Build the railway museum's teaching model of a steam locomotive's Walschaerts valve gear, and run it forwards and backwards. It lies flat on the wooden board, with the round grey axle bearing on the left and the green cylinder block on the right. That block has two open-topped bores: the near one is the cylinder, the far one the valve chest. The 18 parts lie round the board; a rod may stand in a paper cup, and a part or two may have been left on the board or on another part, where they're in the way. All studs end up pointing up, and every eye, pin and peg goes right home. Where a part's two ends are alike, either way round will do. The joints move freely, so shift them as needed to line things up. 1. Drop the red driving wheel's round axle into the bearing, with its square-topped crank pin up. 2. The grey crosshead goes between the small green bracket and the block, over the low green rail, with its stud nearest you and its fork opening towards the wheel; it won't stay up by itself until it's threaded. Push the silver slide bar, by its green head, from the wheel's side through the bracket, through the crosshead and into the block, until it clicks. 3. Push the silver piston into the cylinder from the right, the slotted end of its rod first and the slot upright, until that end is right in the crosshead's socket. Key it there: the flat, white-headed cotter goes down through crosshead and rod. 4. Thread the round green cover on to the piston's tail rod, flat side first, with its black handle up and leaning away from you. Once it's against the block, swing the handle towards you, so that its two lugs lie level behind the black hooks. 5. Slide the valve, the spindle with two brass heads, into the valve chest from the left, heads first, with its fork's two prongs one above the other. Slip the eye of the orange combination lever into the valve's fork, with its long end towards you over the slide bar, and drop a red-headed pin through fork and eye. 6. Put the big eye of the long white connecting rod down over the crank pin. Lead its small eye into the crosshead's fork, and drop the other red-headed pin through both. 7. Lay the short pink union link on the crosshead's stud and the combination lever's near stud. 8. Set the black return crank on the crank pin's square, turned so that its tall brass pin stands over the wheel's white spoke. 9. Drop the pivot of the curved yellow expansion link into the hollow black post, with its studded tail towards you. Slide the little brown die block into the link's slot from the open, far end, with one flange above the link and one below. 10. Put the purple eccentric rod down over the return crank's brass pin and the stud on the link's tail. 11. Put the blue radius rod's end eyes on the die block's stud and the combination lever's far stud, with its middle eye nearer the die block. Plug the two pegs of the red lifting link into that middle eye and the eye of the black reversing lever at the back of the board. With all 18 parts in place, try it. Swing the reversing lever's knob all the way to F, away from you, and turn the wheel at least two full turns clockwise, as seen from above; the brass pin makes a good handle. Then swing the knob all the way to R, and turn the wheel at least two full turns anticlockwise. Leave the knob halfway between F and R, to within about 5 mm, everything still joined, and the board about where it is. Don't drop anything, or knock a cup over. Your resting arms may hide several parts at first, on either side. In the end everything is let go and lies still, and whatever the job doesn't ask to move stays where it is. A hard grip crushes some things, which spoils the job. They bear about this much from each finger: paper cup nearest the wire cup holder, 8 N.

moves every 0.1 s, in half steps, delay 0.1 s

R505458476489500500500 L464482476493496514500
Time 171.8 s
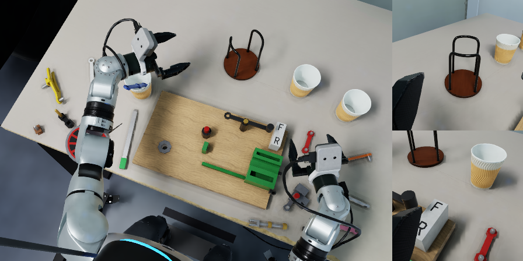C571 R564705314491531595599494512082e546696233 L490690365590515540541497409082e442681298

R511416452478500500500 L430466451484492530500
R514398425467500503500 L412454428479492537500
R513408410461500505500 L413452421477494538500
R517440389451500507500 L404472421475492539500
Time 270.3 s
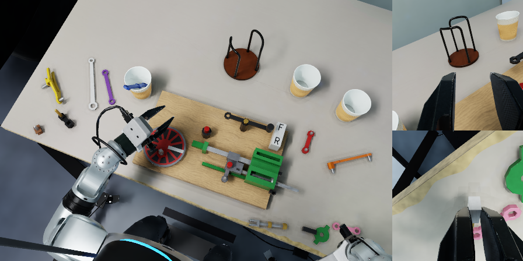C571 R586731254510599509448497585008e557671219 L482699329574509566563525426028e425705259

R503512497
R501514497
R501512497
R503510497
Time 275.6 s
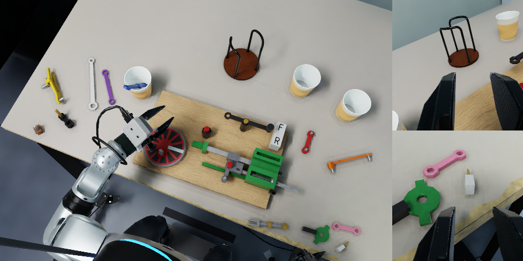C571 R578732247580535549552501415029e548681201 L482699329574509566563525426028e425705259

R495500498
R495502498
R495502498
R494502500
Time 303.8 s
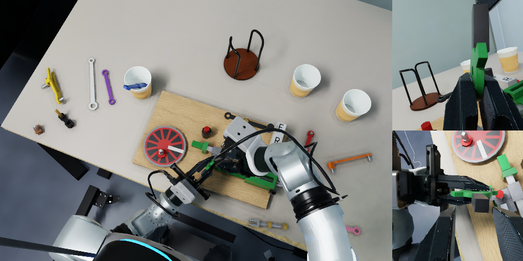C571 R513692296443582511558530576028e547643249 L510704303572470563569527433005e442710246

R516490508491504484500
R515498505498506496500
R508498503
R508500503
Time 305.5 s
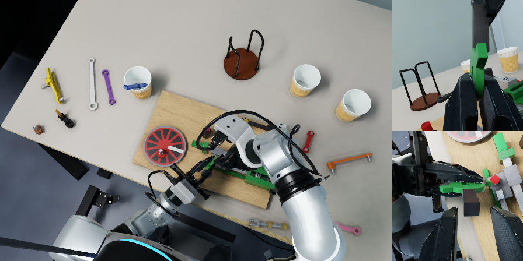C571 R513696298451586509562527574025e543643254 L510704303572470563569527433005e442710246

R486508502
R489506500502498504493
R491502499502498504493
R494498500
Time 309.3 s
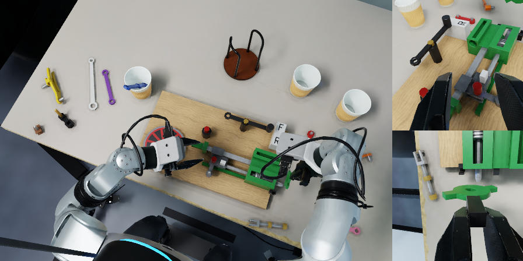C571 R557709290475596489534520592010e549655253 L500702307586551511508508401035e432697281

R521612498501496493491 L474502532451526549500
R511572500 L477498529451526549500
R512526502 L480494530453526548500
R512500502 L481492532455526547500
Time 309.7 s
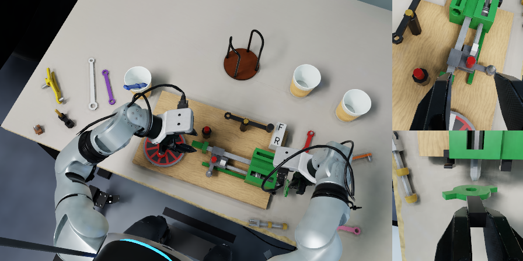C571 R558721290476596489533519593010e549661255 L498701310568571483491485401035e436682296

R508500499 L480492534456528544500
R506502498 L481498527471514529500
R506502498 L482502525486500514500
R506502498 L490496513
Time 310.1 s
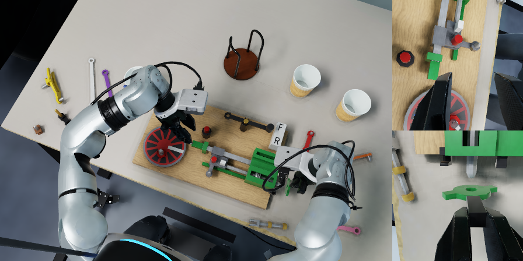C571 R558721290477597489533518593010e549661255 L495702312548578459483463409035e443669302

R504500498 L500486515503494497500
L504482514505496496500
L504482514505496496500
L503484512505496496500
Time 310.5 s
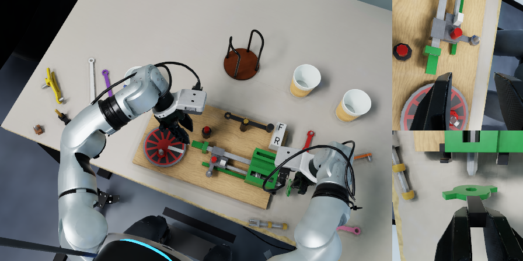C571 R559721290477597489533519593010e549661255 L494701313547578460484463409035e443668302

L503488507502496495500
L502492506
L502496504
hold
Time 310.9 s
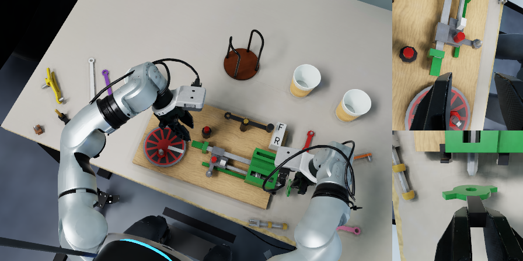C571 R559721290477597489533519593010e549661255 L495700314550578461485464408035e443668302

hold
R496500502
R490500502
R486500504
R486500504500502500491
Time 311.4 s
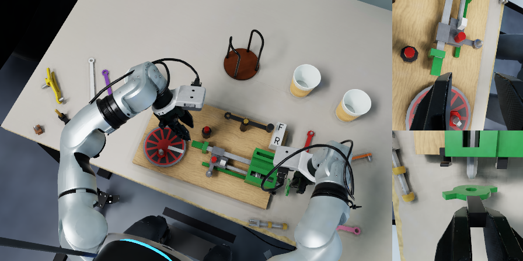C571 R557720290477597489533518593010e549661255 L495700314550578462485464408035e443668302

R492500501
R496500500
hold
hold
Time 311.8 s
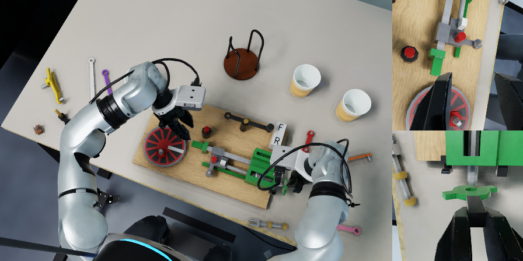C571 R556720290478597489533518592010e549660255 L495700314550578462485464408035e443668302

hold
R496500502
R493500505502502499491
R492500506
R491500504
R488502503
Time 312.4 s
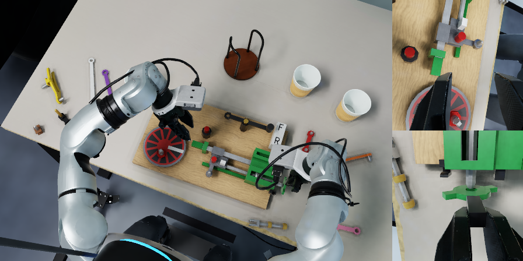C571 R555720291478597490535518592010e549659255 L495700314550578462485464408035e443668302

R484502504
R488500503
R487500505
R483500507
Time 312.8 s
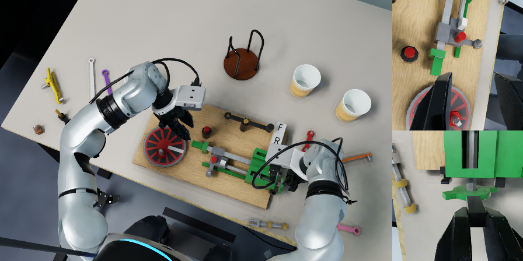C571 R553721291478597490535518592010e548659255 L495700314550578462485464408035e443668302

R483500507
R484500504
R485500506
R485500506
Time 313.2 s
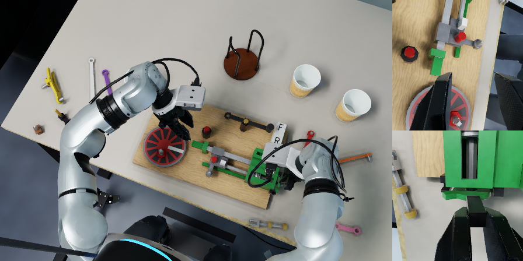C571 R551721292478597490535517592010e548658256 L495700314550578462485464408035e443668302

R485500506
R489500505
R493500503
R493500503
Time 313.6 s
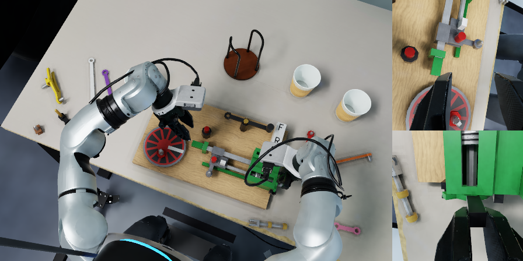C571 R551721292479597490535518592010e548658255 L495700314550578462485464408035e443668302

R493500503
R493500503
R493500503
R493500503
R493500503
R496500500509498501491
R498498496516498498491
R496500495526496494491
R494502492530496490491
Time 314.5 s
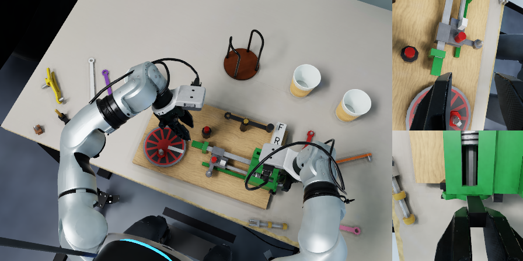C571 R550720292480598498536509593010e550656251 L495700314550578462485464408035e443668302

R494502492535498485491
R494502492537498485491
R494504492537498485491
R494504492537498485491
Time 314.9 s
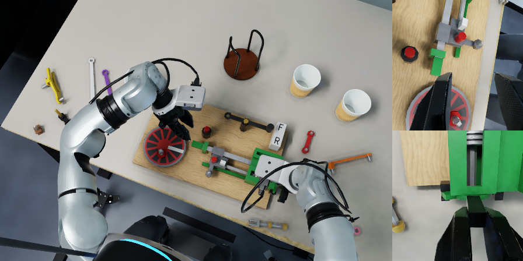C571 R550720290488597520535486592010e553652242 L495700314550578462485464408035e443668302

R494504492537498485491
R494504492537498485491
R492504492537496485491
R492506492537496485491
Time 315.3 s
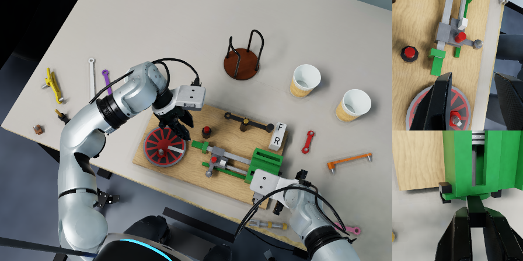C571 R549721289496591541534462586010e555652234 L495700314550578462485464408035e443668302

R496504495524496490491
R500500500500500500491
R500500500500500500491
hold
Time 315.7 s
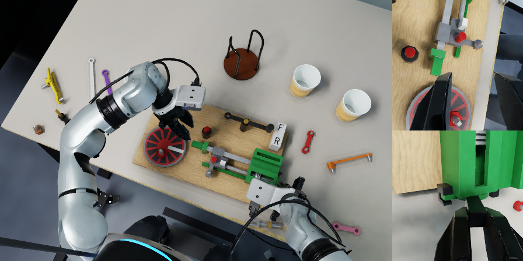C571 R549721288499588548532455583010e556653231 L495700314550578462485464408035e443668302

hold
hold
hold
hold
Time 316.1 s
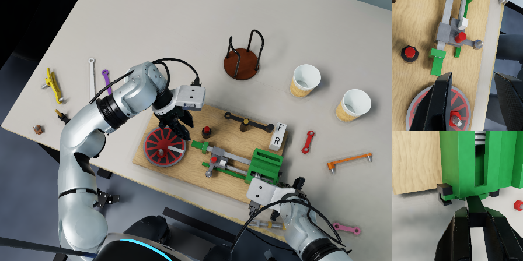C571 R549721289499587549532454583010e556653231 L495700314550578462485464408035e443668302

hold
hold
hold
R501500502
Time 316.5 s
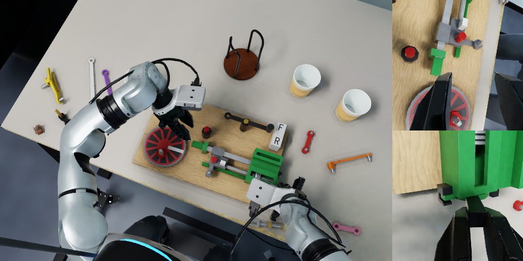C571 R549721289499587549532453583011e556653231 L495700314550578462485464408035e443668302

R501502502500500500516
R501502502500500500516
R502502499498500501512
R503502497
R503502497
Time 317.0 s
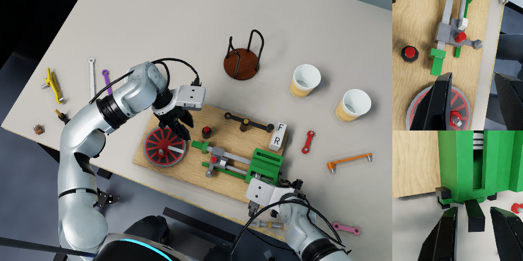C571 R548721289498587550531453583025e556653231 L495700314550578462485464408035e443668302

hold
hold
R502490490
R501478482
R500464470494496502500
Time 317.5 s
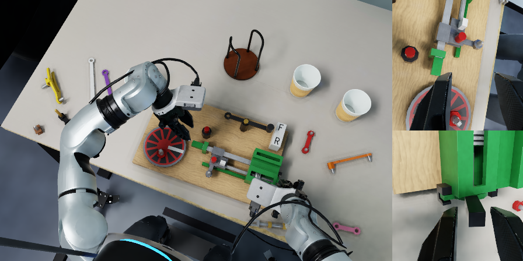C571 R550719288499587550533453582025e556653228 L495700314550578462485464408035e443668302

R498458458489492505500
R501476441474480515500
R501496430461470525500
R508516425451464529500
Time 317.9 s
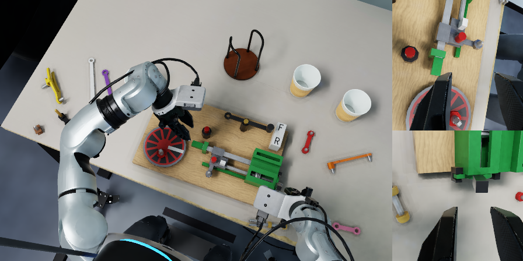C571 R551714277484593534527471592025e555652222 L495700314550578462485464408035e443668302

R512524426452462531500
R511560439461468525500
R507588454471478523500
R503564477486490512500
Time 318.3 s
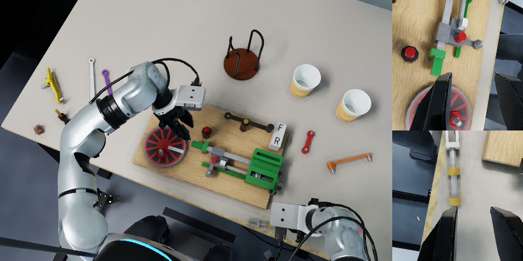C571 R552724267469595507512497599025e556653225 L495700314550578462485464408035e443668302

R504522494499498507500
R503498503
hold
hold
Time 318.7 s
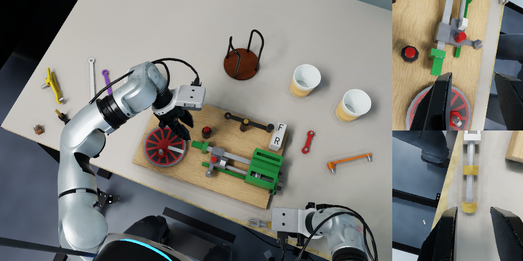C571 R553727267467594506510498599025e557656229 L495700314550578462485464408035e443668302

hold
hold
hold
hold
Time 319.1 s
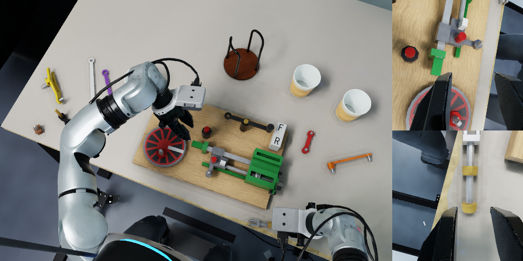C571 R552727267466594506511498599025e557656230 L495700314550578462485464408035e443668302

hold
R494516500499502498495
R487528501497502497495
R486534502
R494520500
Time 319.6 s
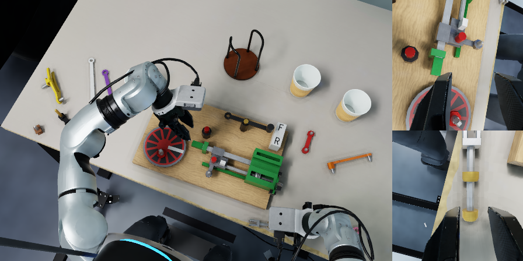C571 R550731267466594505512499599021e557657231 L495700314550578462485464408035e443668302

R497516499
R497516499
R495520498
R498518501
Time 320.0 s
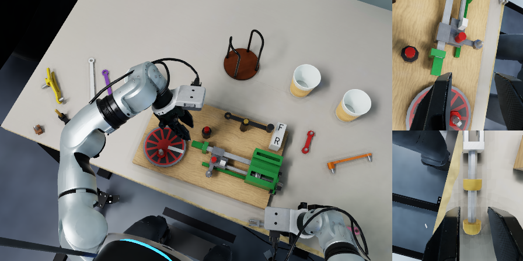C571 R549734267466594505512499599021e557658233 L495700314550578462485464408035e443668302

R500512500
R500512500
R499512498
R499512498
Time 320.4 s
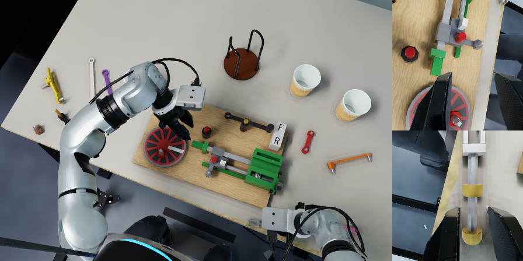C571 R548737267466594505512499599021e557659234 L495700314550578462485464408035e443668302

R502506499499500498494
R502504499499500498494
hold
hold
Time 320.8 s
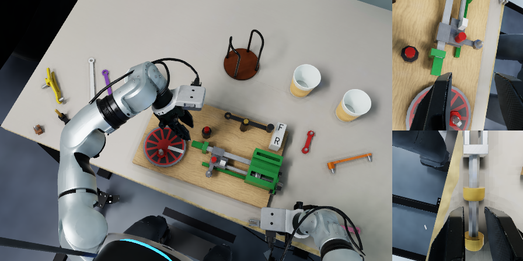C571 R548737267466594505512499599016e557659234 L495700314550578462485464408035e443668302

hold
hold
R501500497499498498485
R501500497499498498485
R502500499500498500495e501506493
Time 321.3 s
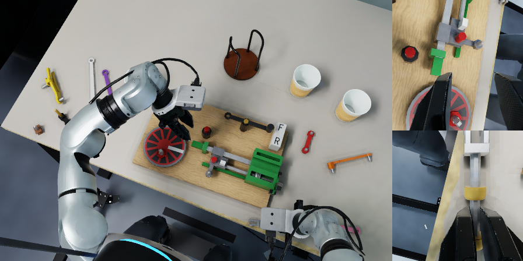C571 R548737267467594505512499599006e557660234 L495700314550578462485464408035e443668302

R502500499500500500495e501506493
R501500502500500500495
hold
hold
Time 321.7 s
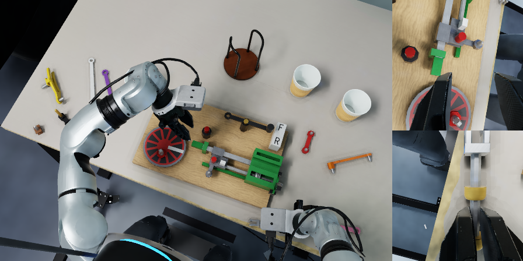C571 R548737267467594505512499599006e557660234 L495700314550578462485464408035e443668302

hold
hold
R496482502
R494464500504500498495
R465456510522502500495
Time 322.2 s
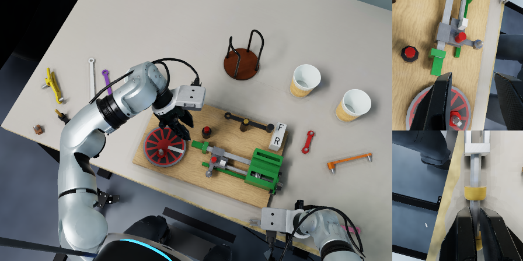C571 R549735267468595506513498599006e557659231 L495700314550578462485464408035e443668302

R438462517537502500495
R424466531549502499495 Le494482500
R426466541555502497495 Le494478500
R439464551557502496495 L500504494
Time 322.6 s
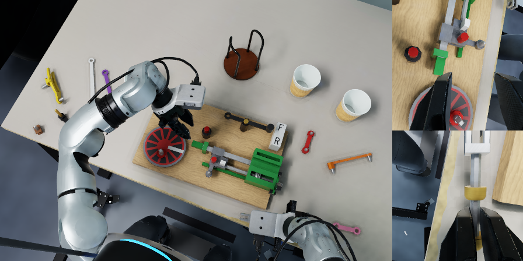C571 R539729271470590531516473595006e557656224 L495699315550578463485465407035e442667302

R449460560559504495495 L500506496
R456460562559504497495
R458460561559504497495
R458460561559504497495
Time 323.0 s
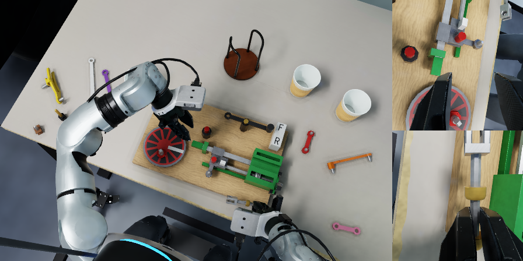C571 R531722283475573564518438577006e557658225 L495700314550578461485464408035e442665302

R459458563559504497495 Le496480500
R469456567561506496495 L528500488e514482503
R478452572560506494495 L555506475501500502500
R496450580562506494495e500544541 L570512465
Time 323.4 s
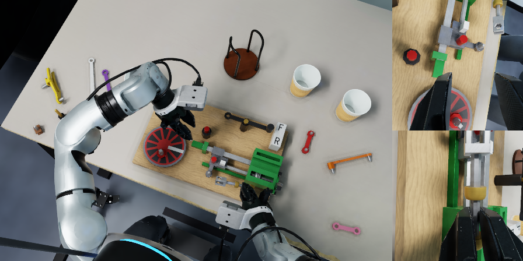C571 R526717293478551583518418555006e557662232 L499700312550578462484465408035e444664302

R510450587563508495495e496546536 L571510468503498503500
R511458563544506497495 L544504482
R506466534525502498495 L520496496
R502480510511500500495 L502494506
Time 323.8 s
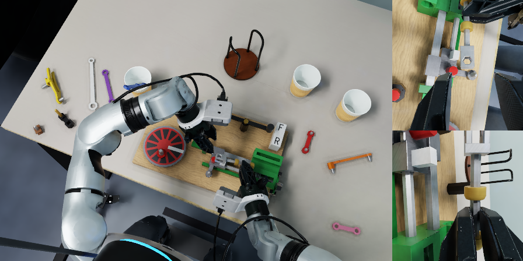C571 R527712303483529594517407532006e557668237 L508702308548579463485466407035e451665303

R495486504506498500495 L502494504
R493488503 L503494501
R493490503 L503496501
R494490502 L503496501
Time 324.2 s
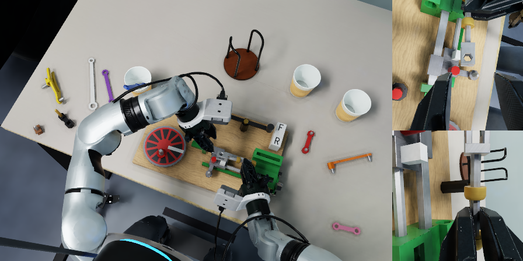C571 R528712303483528594517406531006e557668237 L508702308549579463486466407035e451665303

R496494502
R496496500
hold
hold
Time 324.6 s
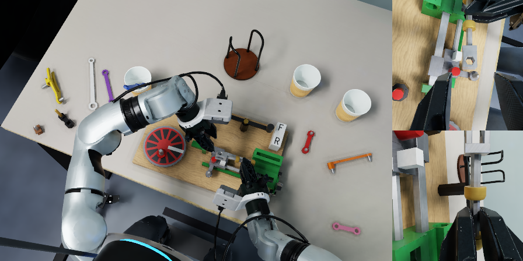C571 R527711303482527595517406530006e557668237 L508702308549579464486466407035e452665303

hold
hold
L508514492500500500493
L512526488501500502493
L514530486
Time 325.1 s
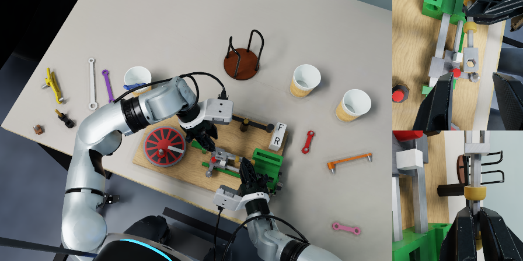C571 R527711303482527595517406530006e557668237 L510704307549580464486467407029e452666303

L507520491
L506518493
L508518492
L509520490
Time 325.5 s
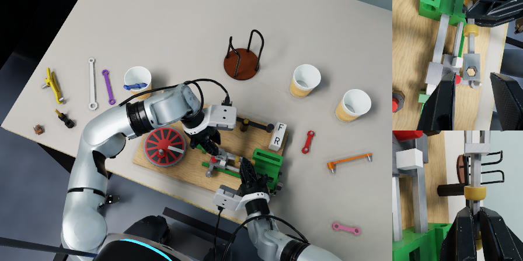C571 R527711303482527595517406530006e557668237 L512707306548580464485467407029e454668303

L506518493
L503514497
L504512494
L506514493
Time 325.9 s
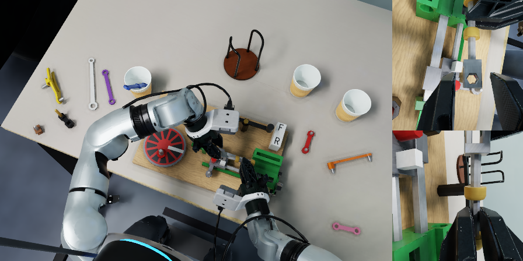C571 R527711303482527595517406530006e557668237 L512708305548580464486467407029e454670302

L504514494
L501510497498500501494
L499508498500498500494
L499506498
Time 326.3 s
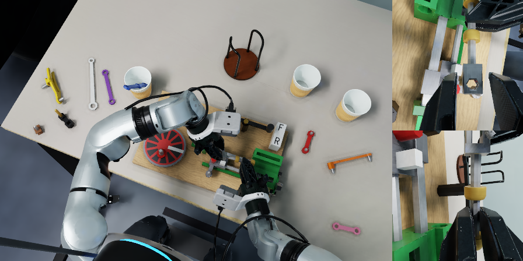C571 R527711303482527595517406530006e557668237 L513710304549580465486467407023e455671302

L498504496
L499504498
L499504498
L499504498498502501476
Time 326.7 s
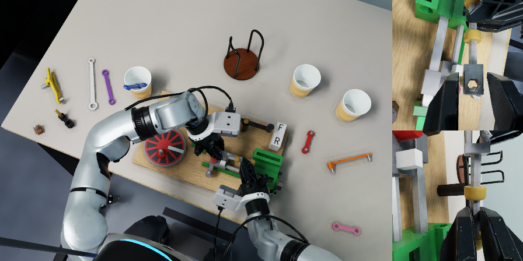C571 R527711303482527595517406530006e557668237 L513710304549580465486467407019e455671302

L499502498498502501476
L499504498498500501484
L499502498498500501484
L499502498501500502484
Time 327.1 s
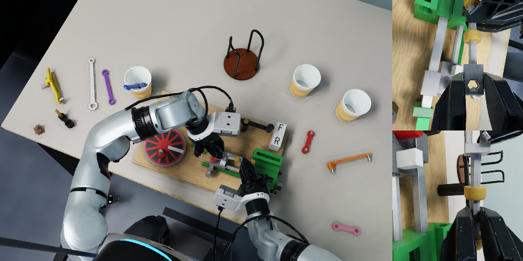C571 R527711303482527595517406530006e557668237 L513710304549579464486466407016e455671302

hold
hold
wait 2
R501498502501500502514
R501498502501500502514
